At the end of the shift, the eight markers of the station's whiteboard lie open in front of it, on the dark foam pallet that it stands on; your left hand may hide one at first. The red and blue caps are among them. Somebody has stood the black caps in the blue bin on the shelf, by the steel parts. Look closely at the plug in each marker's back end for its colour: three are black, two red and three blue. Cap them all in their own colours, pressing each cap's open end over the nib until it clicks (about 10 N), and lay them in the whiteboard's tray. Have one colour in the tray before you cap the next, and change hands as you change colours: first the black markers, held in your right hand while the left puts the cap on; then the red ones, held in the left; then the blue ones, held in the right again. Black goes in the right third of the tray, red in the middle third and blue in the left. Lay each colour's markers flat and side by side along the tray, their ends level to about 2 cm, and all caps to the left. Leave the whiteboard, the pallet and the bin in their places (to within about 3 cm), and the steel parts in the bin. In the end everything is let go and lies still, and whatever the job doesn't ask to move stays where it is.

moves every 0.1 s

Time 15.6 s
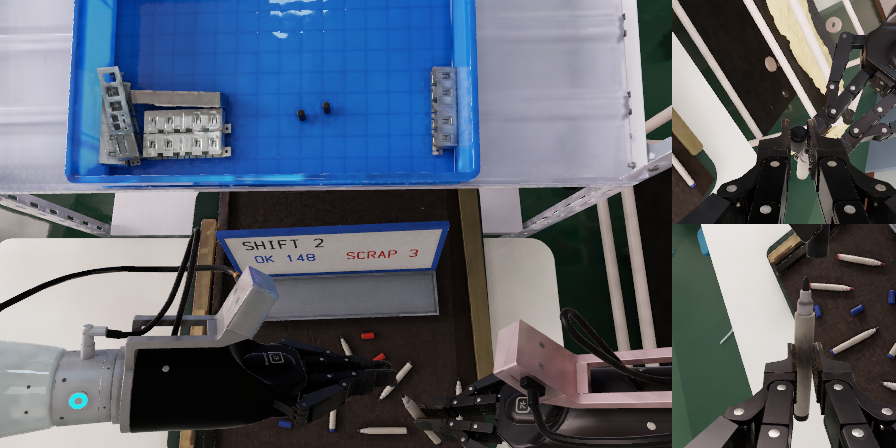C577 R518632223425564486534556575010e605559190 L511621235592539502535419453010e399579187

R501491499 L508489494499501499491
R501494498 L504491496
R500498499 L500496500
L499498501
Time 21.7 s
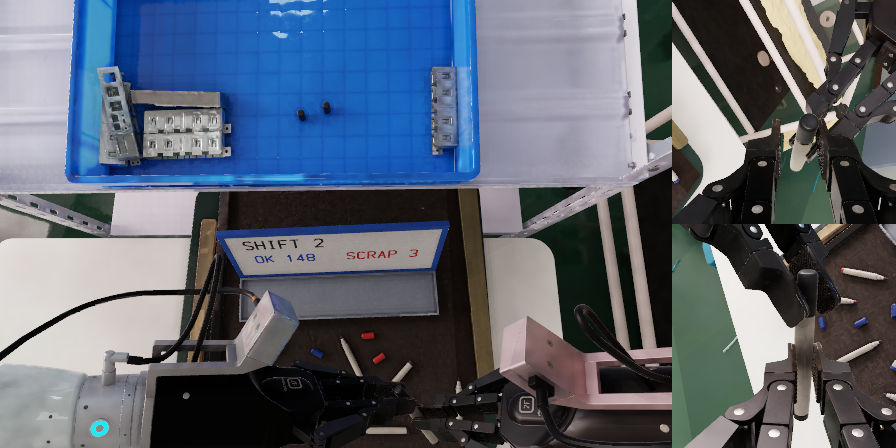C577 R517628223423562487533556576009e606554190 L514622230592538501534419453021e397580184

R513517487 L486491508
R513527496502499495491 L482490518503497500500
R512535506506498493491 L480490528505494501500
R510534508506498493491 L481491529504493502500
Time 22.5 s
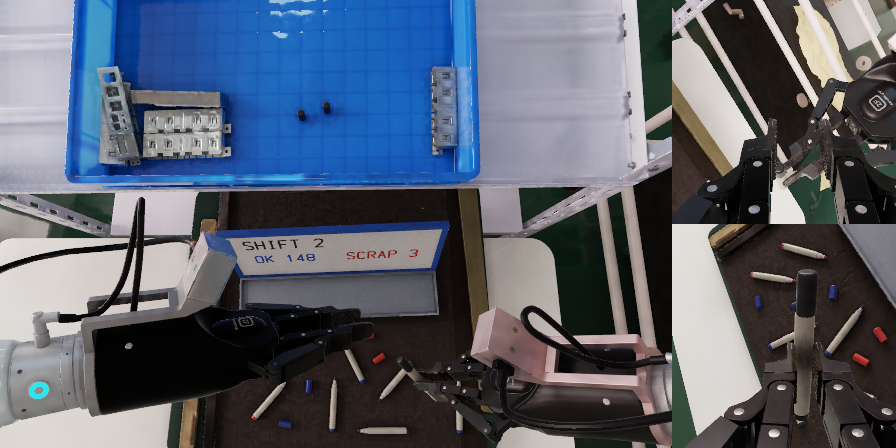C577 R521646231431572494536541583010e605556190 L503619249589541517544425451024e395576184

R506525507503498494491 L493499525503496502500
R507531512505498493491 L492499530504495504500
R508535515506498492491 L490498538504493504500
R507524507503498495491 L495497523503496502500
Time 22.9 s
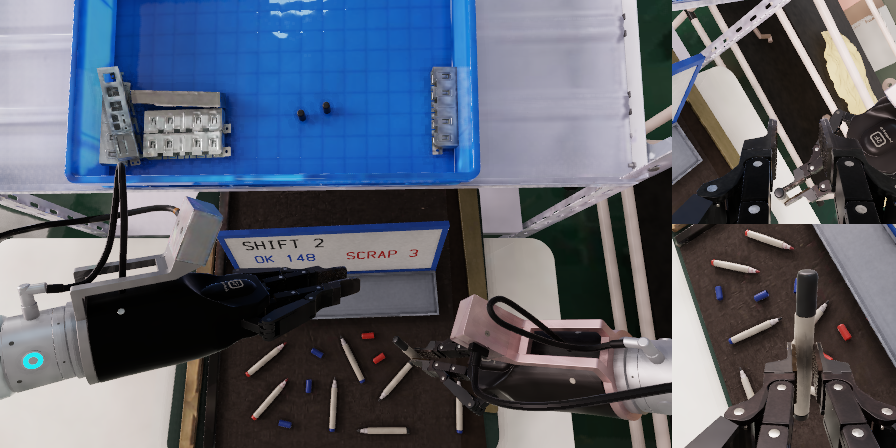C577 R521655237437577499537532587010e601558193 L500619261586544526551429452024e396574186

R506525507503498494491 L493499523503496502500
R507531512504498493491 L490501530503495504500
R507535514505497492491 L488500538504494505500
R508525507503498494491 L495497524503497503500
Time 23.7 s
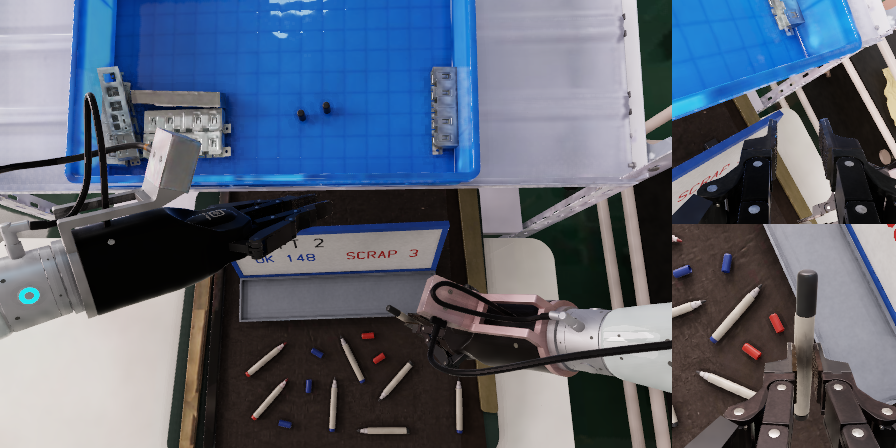C577 R522672249448585506536515592010e592563199 L492620283576551541565439454024e401570193

R508524507502498494491 L494498524503497504500
R509528512504497492491 L490503529503496506500
R509532513505496491491 L487502536504495507500
R508522506503497494491 L494499523503498504500
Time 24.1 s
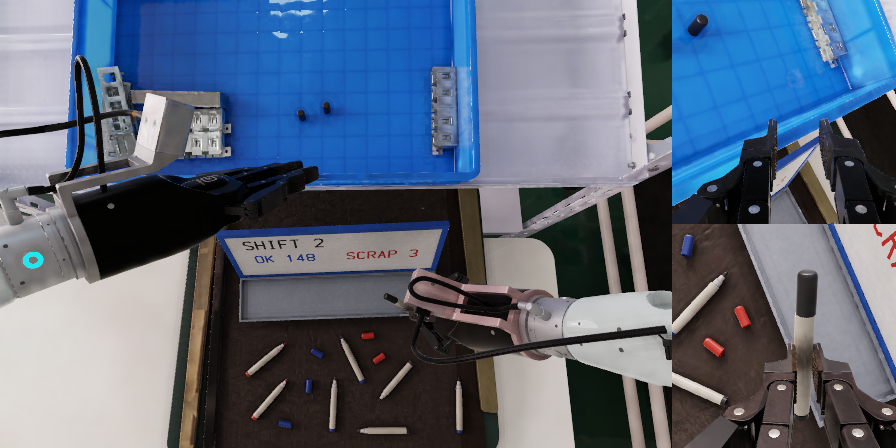C577 R522680255454588510534507594010e586565201 L487621294569555547572447456024e404567196

R509520505503497494491 L493502521503498505500
R510523508504496493491 L488508526503497507500
R509522506503496493491 L488507526503497506500
R509521506504496492491 L491507522504497507500
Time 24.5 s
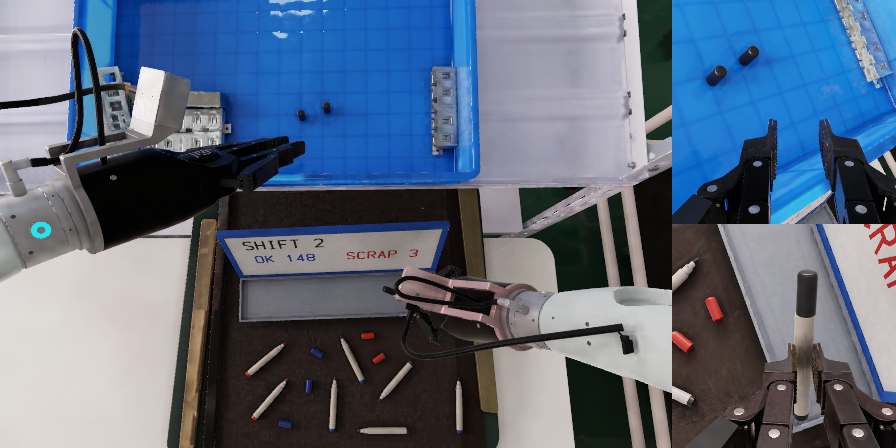C577 R523686259460591513531500595010e582568203 L482625304562558552578455457024e408566200

R509522507505494491491 L491510521505498510500
R508522505505493491491 L493511518507499512500
R508520504505493491491 L496508516507500512500
R508513501503495494491 L501504508504501507500
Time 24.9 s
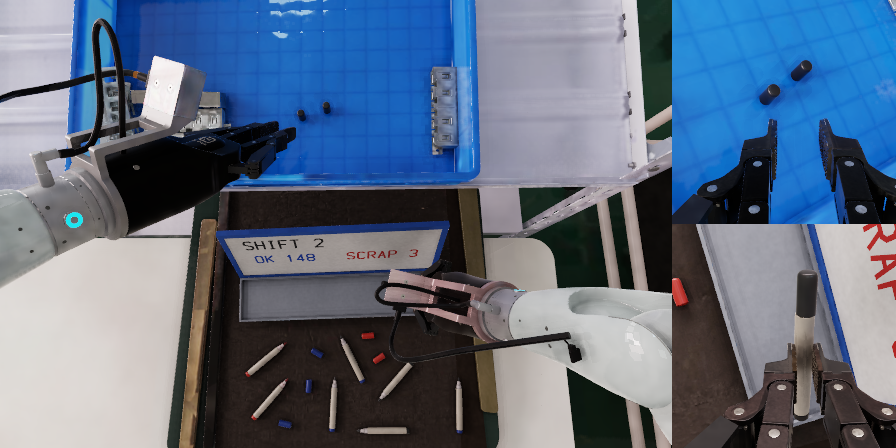C577 R523692262467593517523490597010e577569204 L478629310552562558585471455024e409565201

R508510499502495494491 L501502507505501507500
R510510500503494493491 L501503508507502510500
R508510500504492492491e496502501 L502504506509504513500
R508509501505493492491 L502502505510503514500
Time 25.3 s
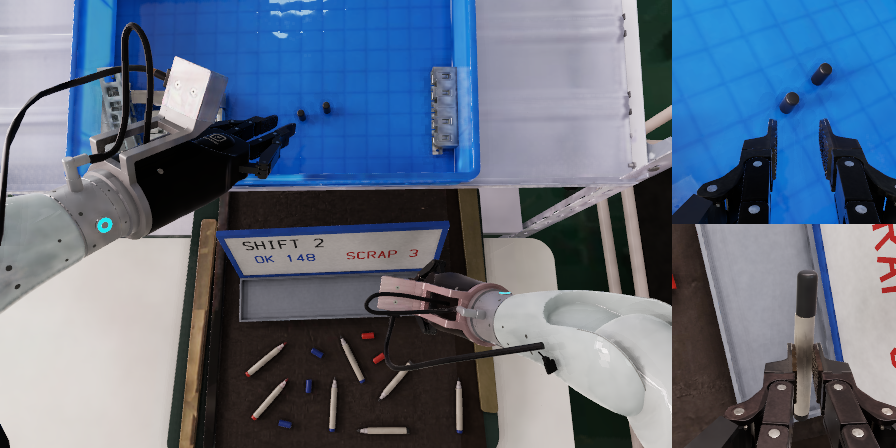C577 R524694263472594520516484598010e575569205 L478632313544564563587488452024e409564201

R507510500504493492491 L504501504511504513500
R508510499504492492491 L505500504511505512500
R508507503504492492491 L503502504507503508500
R509508501504492491491 L504505502504502506500
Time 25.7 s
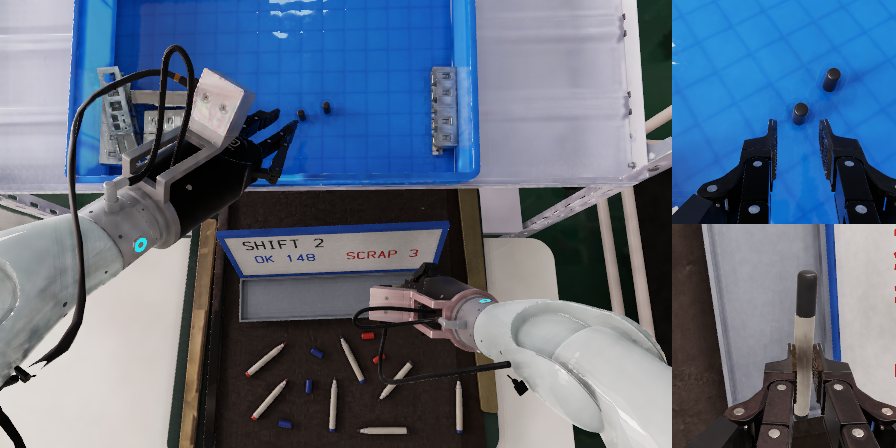C577 R524697264478595522505479598010e573569206 L478632315538561570585507448024e409564200

R508508501503494493491 L504505503502501503500
R508508501503494494491 L507505502
R510508502501497496491 L504504503
R509507500500498497491e499509498 L502504503
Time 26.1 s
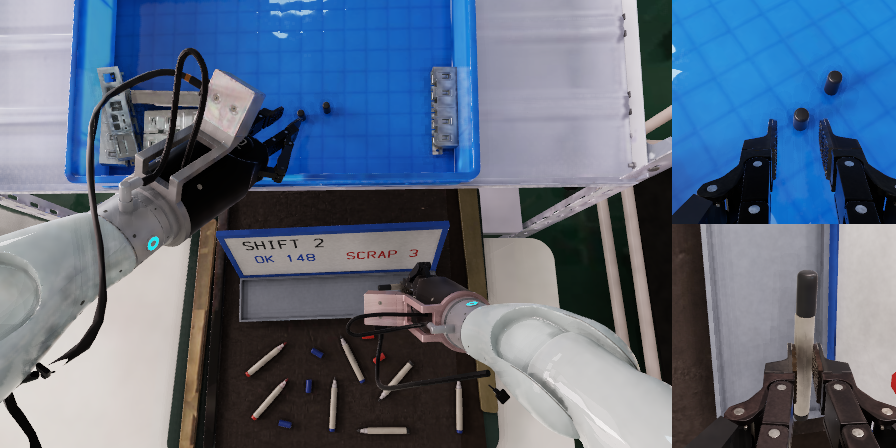C577 R524698265481595524499475597010e570569206 L479633317537561570585509447024e410565201

R509505499 L502502501
R509505497 L502502500
R510505498
R510505498
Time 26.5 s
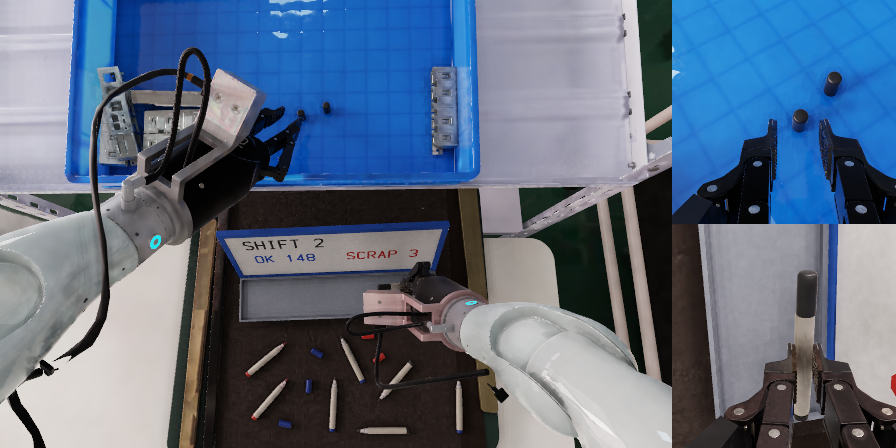C577 R524699265481595524499476597010e570570206 L480633317537561570585509447024e410565201

R510504498
R507503498
R504502499
hold
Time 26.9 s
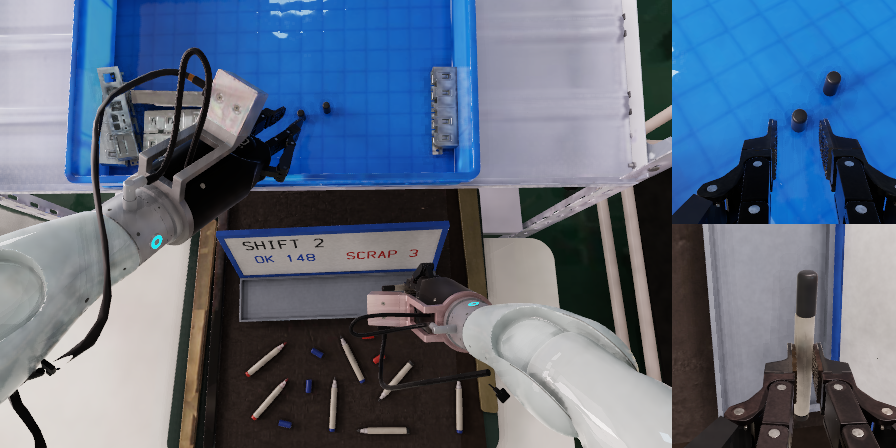C577 R526700264483596523498476597010e571570206 L480634317537561570585509447024e410565201

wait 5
R500501501500500500508
hold
R499503501500500502500
R499504502500499504500
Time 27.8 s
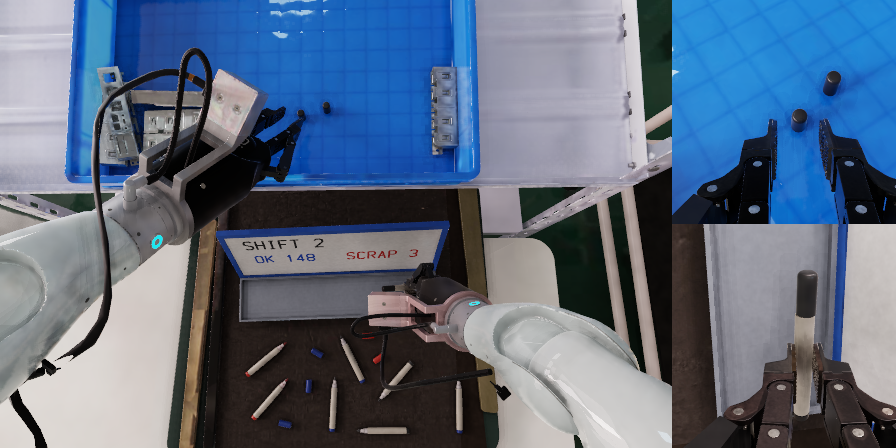C577 R526701264481595523497476597010e571572205 L480634317537561570585509447024e411565201

R502506503500500504500
R501505504500500503500
R499505503
R499506503
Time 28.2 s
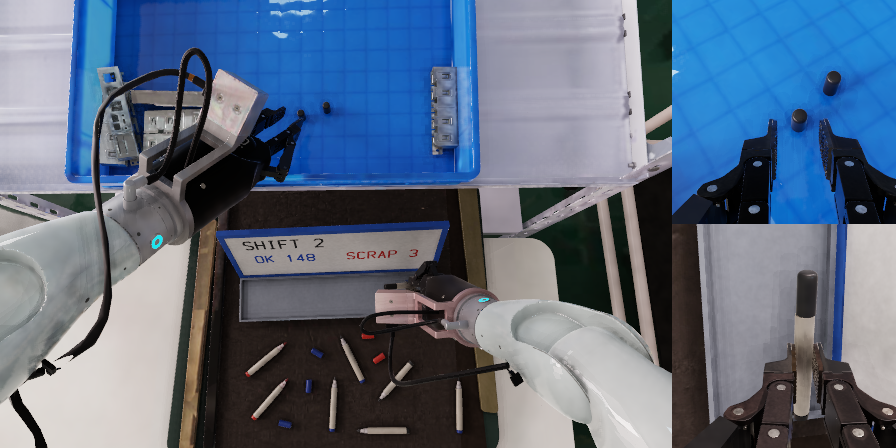C577 R527703265478595523497476597010e572575204 L480634317537561570585509447024e411565201

R498505501
R498504501
R498504502
R498506502
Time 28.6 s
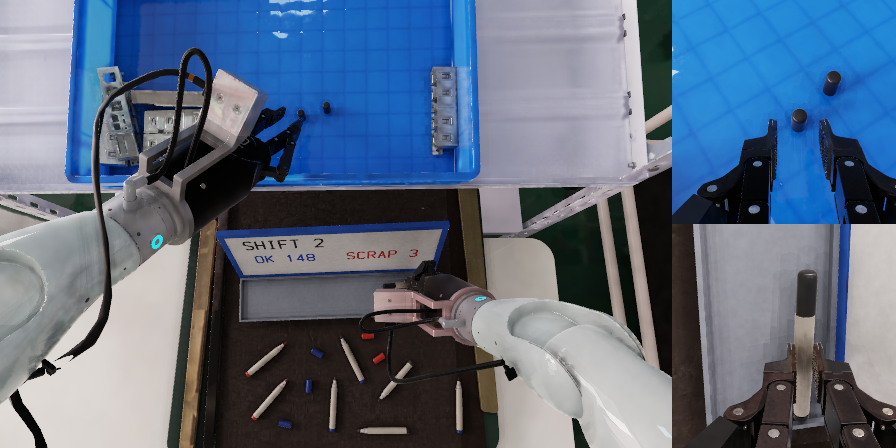C577 R526705266478595523497476597010e570577204 L480634317537561570585509447024e411565201

R498507502
R498506501
R499503500
hold
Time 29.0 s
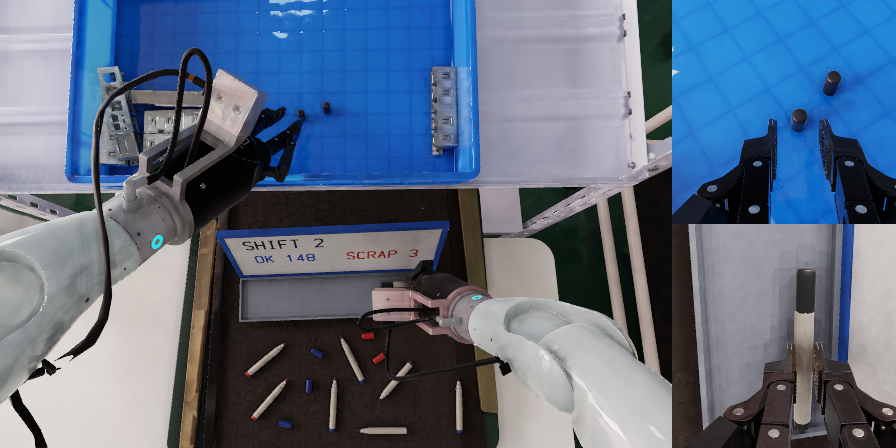C577 R526707266478595523497476597010e569578203 L480634317537561570585509447024e411565201

hold
hold
R499500501500500500514
R500500500500500500508
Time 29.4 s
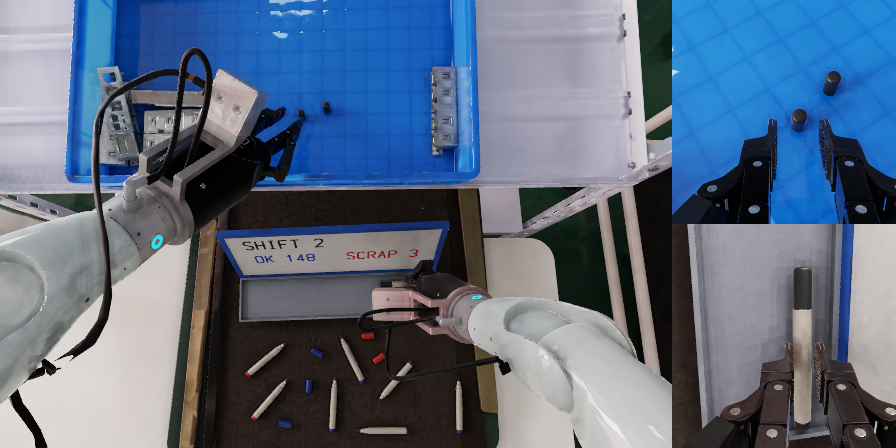C577 R526707266478595523497476597016e569578203 L480634317537561570585509447024e411565201

R500499500500500500505
hold
R501492500
R501485498
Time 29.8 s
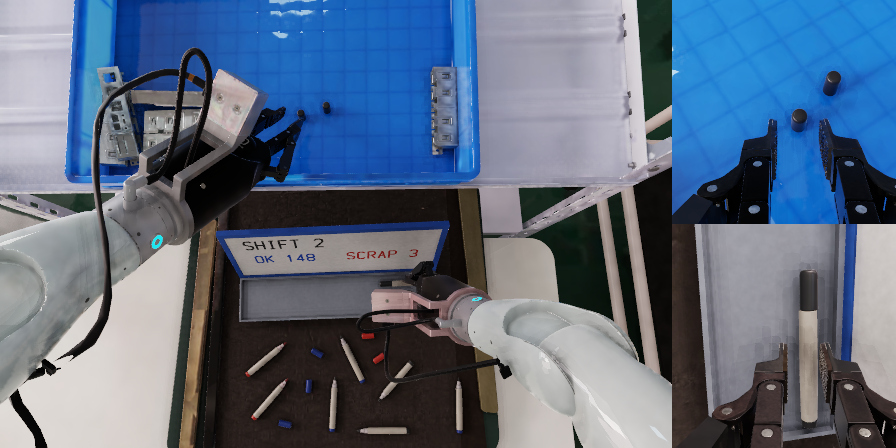C577 R525705265478595523498476597019e570576203 L480634317537561570585509447024e411565201

R500477485499497500500
R501473472499493499500
R501487465498492498500
R501502466499492498500
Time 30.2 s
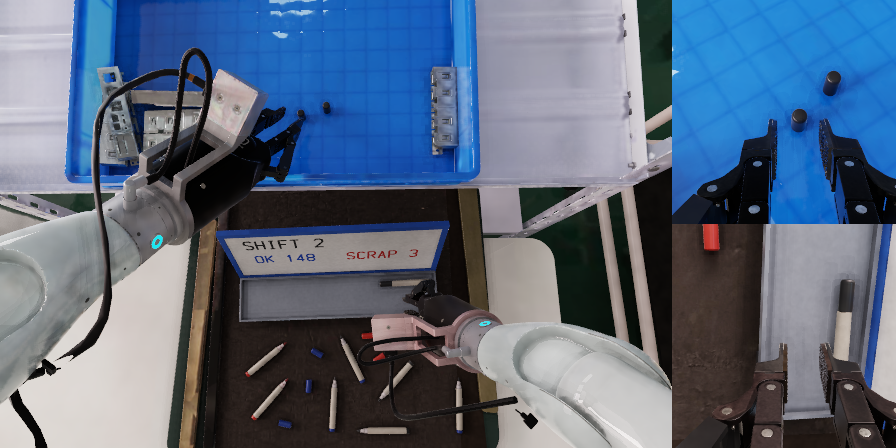C577 R525699254477596519490478597019e578569204 L480634317537561570585509447024e411565201

R499509464498492498500e513506494
R500505478499495499500e509507494
R499503477499495499500
R499503469498493499500
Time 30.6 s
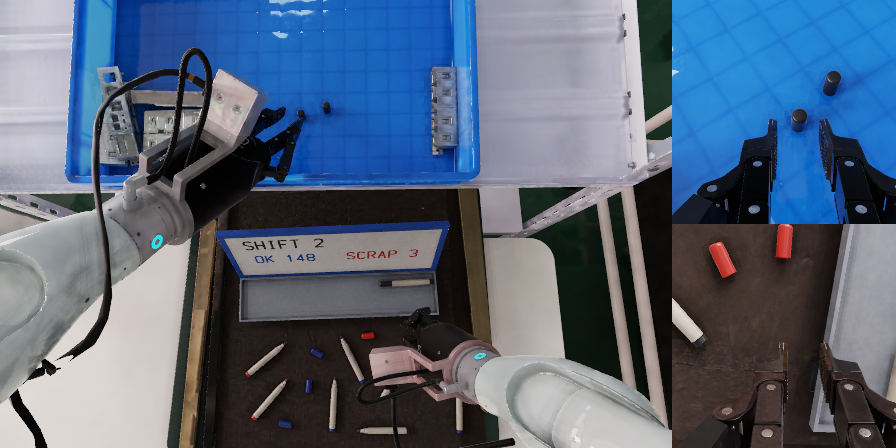C577 R524701243477596515481481596019e582570202 L480634317537561570585509447024e411565201

R498504465498492499500
R500502469498492499500
R499500470497489499500
R500500483497493499500
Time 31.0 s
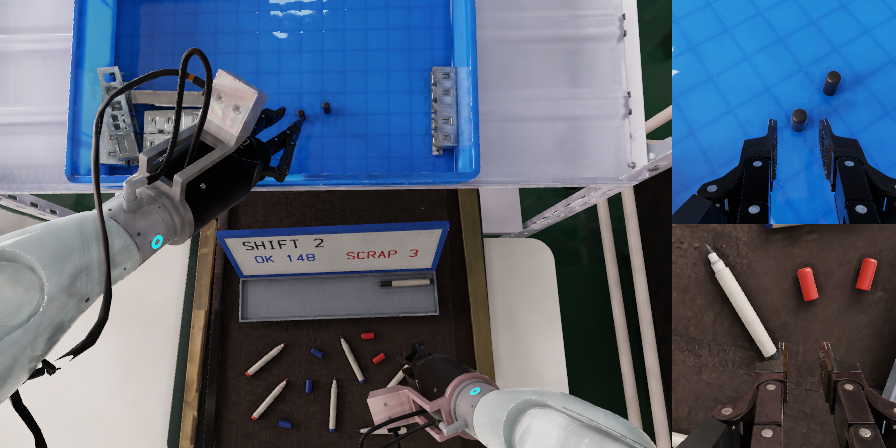C577 R523702230477597508469485594019e584570201 L480634317537561570585509447024e411565201

R500499487498494499500e503504497
R500499484498491499500e503505497
R500501485498494500500
R500503489498494500500
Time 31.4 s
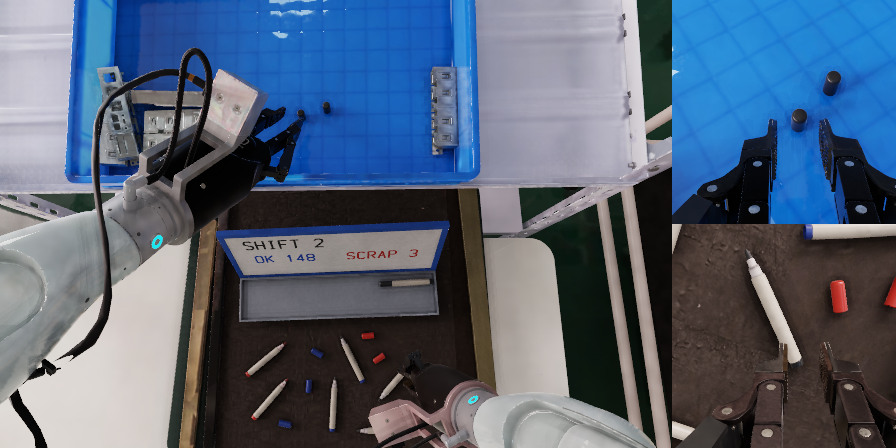C577 R523702225477597504459487590019e584571201 L480634317537561570585509447024e411565201

R498504490498491500500
R498505491497490500500
R498505494497490500500
R498505496497491500500
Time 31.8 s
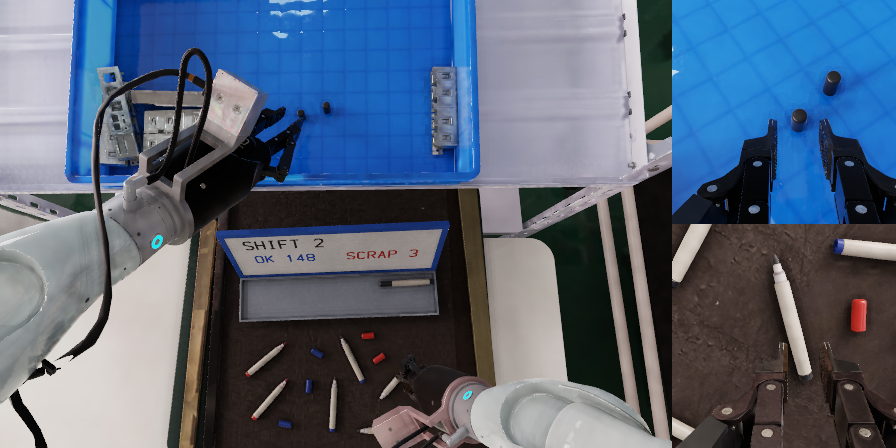C577 R522704223477597498447489584019e582572201 L480634317537561570585509447024e411565201

R497505496497490501500
R497506496497490501500
R498506496496491501500
R497506496496490501500
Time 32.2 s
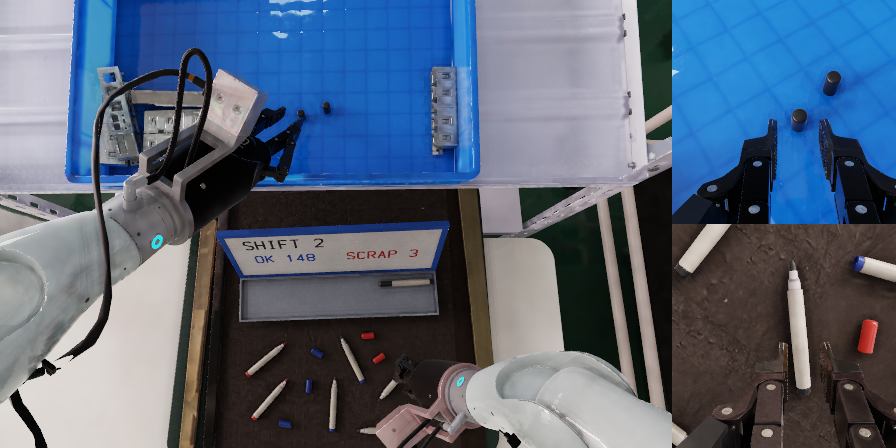C577 R522706222477597491434491575019e577576202 L480634317537561570585509447024e411565201

R497506497497491501500
R496504497497494501500
R498503498498497500500
R498501498
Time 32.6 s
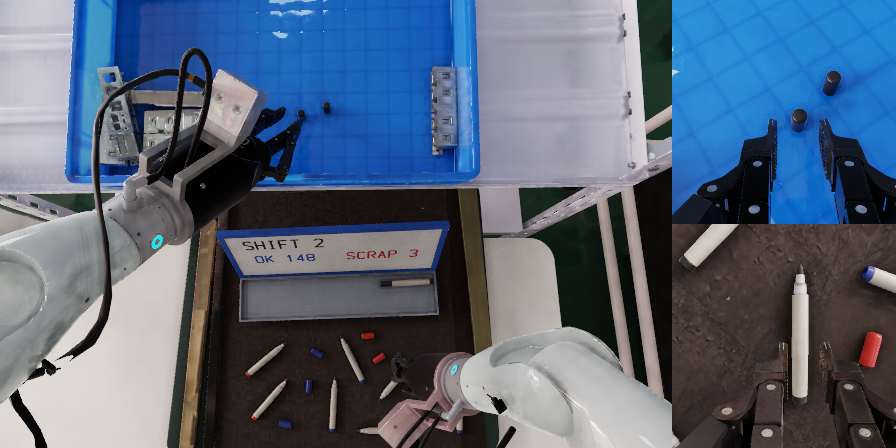C577 R521708222477596486428493569019e572579202 L480634317537561570585509447024e411565201

R499501498e501505498
R500500498e502504498
hold
hold
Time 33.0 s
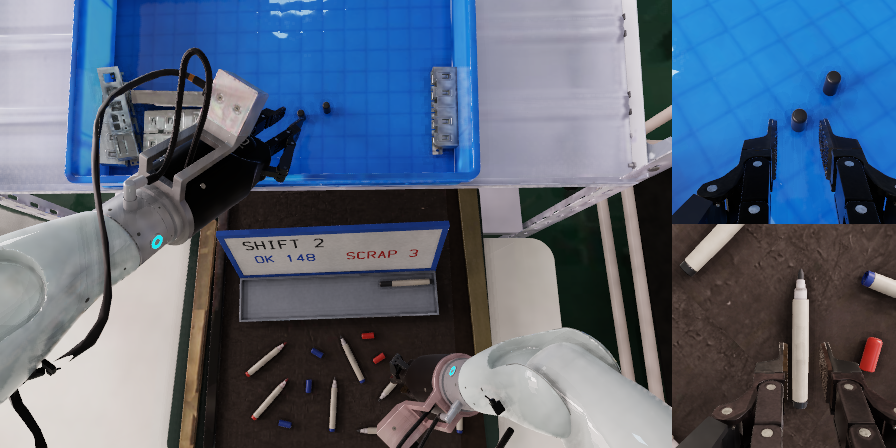C577 R521708221477596485427493568019e571580202 L480634317537561570585509447024e411565201

hold
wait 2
R499504502500500500505 L501503501
R499508503500500500505 L502507503
R497511500 L503509505
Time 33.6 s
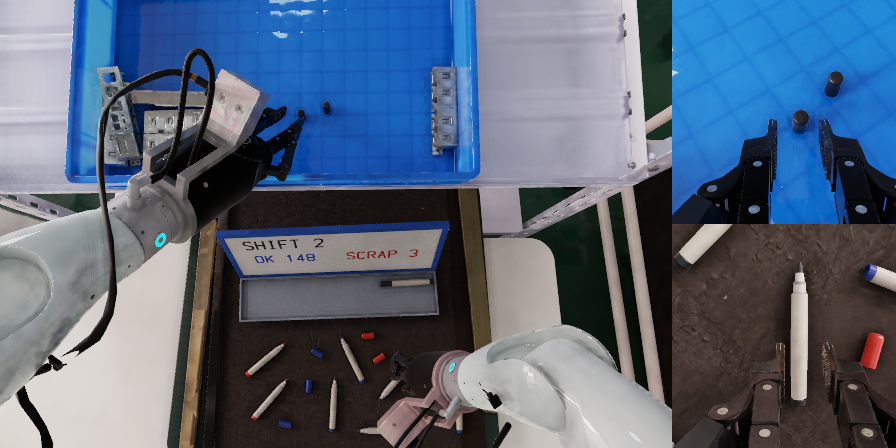C577 R521710222478596485427494568022e570581202 L480635318537561570585509447024e411566202

R497510498 L504508505
R496508498 L505506505
R497507498 L504505505
R497508498 L504505505
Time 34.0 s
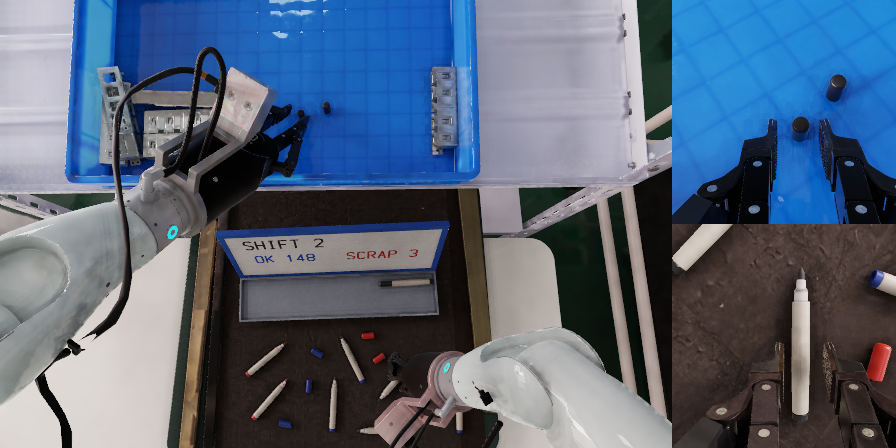C577 R520713222478596485427494568023e568583201 L481637320537561570585509447024e414567203

R497508499 L503505505
R497507499 L504504505
R497504499 L502502503
R498502499
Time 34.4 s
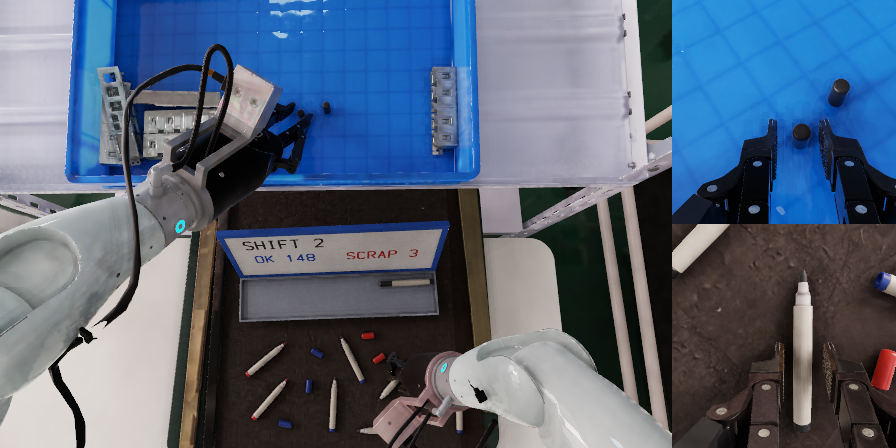C577 R520715221478596485427494568023e566585201 L482639321537561570585509447024e416568204

hold
hold
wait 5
R500500500500500500477 L500500500500500500476
R500500500500500500477 L500500500500500500476
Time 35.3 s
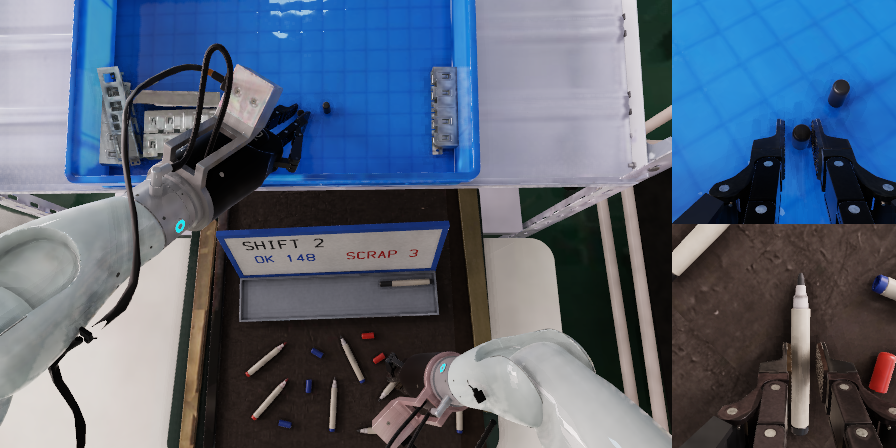C577 R519715221477596485427494568012e566585201 L482639321537561570585509447012e416568204

R500500500500500500486 L500501500500500500485
R500500500500500500491 L500501500500500500491
R500494500500500500491 L500493499500500500491
R500488500500500500491 L500484498500500500491
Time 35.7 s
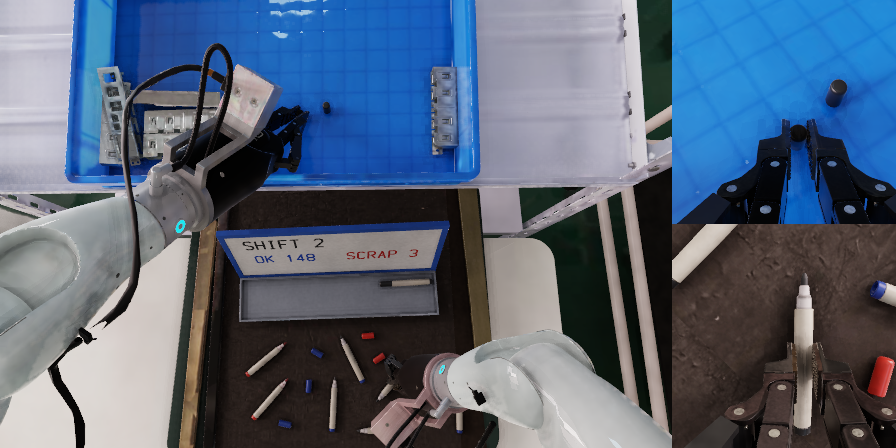C577 R519715221477596485428494569010e567585201 L482639321537561570585508448009e416568204

R502477503502501504491 L499467493504502498491
R503470504504502507491 L498456488508504496491
R503470506505503509491 L495465479511506494491
R499471508506503510491 L495477471513507493491
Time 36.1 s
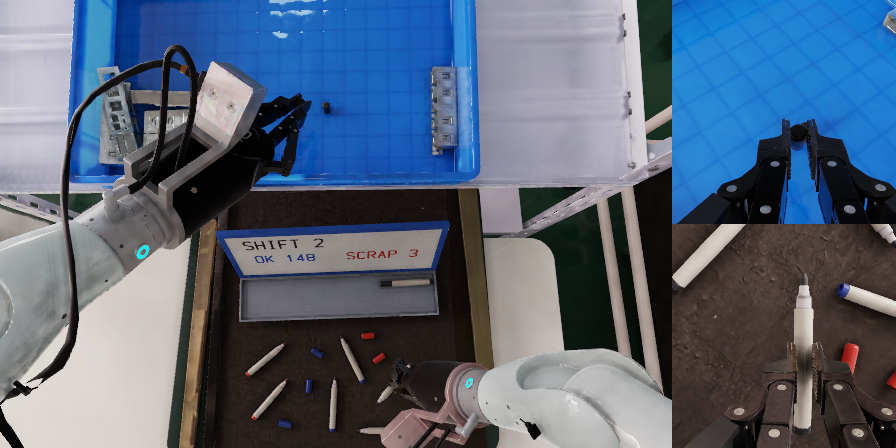C577 R518703222467594490431483570010e583578198 L485622315547549573581509442009e405567197

R500481506504503507491 L492496475508505496491
R500479507504502508491 L493502472507506495491
R497473508505503511491 L499496468510510492491
R500482505503503507491 L493501479506505494491
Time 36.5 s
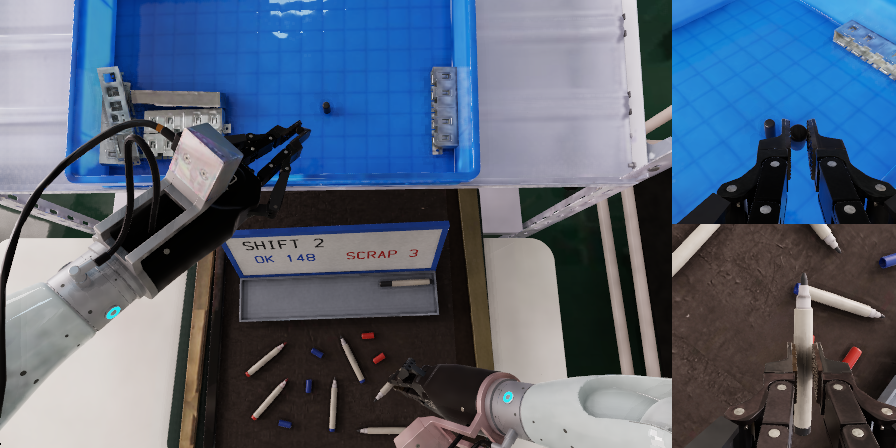C577 R517694224455589498436470571010e595576192 L486619305558536573575512434009e396574185

R500484504503502506491 L495502473508505494491e493545463
R496478505504502509491 L498506463510506493491
R499482505504503508491e521504480 L499517464505505494491
R499484504503503507491e518505481 L503519461504504494491e507543461
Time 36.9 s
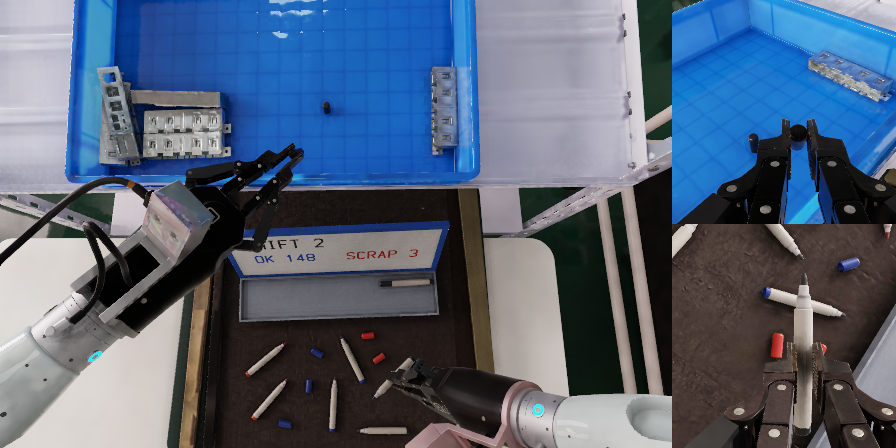C577 R516687226446584504442460571010e603576185 L484616295566520573571517431009e396591172

R498482504503502508491 L506513460507504495491
R499480505503503508491 L510513458507505495491
R499481504503503508491 L512513457506506495491
R498481504503502508491 L511511458506506495491
